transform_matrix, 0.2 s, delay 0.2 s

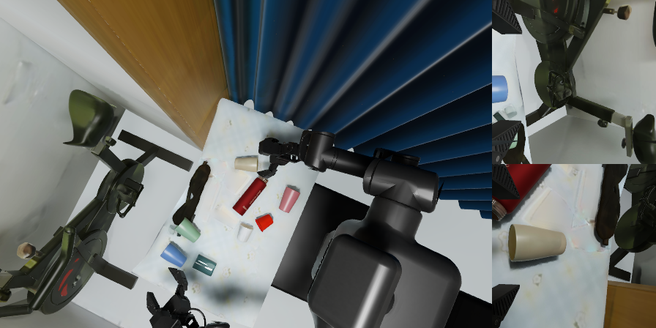R 322 -228 102, 45 29 -84, 34 -93 -14, 108. L 475 333 229, 78 -24 -58, -28 -96 2, 108. Camera 304 -66 1315, 5 -10 -99, -91 -42 0
right matrix: 0.825 0.336 0.453 0.322 0.217 -0.931 0.294 -0.228 0.521 -0.144 -0.841 0.102; gripper: 0.108
left matrix: 0.566 -0.279 0.776 0.475 -0.147 -0.960 -0.239 0.333 0.811 0.021 -0.584 0.229; gripper: 0.108

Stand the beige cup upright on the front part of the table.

right matrix: 0.840 0.334 0.428 0.328 0.212 -0.928 0.308 -0.225 0.500 -0.168 -0.850 0.091; gripper: 0.097
